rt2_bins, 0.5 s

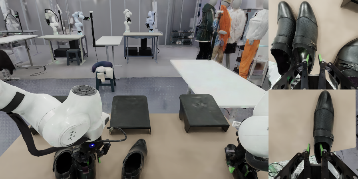R 319 -390 76, 11 3 -99, -26 -96 -6, 39. L 373 154 67, 15 7 -99, 38 -92 0, 38. Camera -93 -1 600, 91 -1 -42, -1 -100 0

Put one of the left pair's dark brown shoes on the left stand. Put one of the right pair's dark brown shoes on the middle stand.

0 129 128 121 127 127 128 255 129 125 128 78 106 122 255
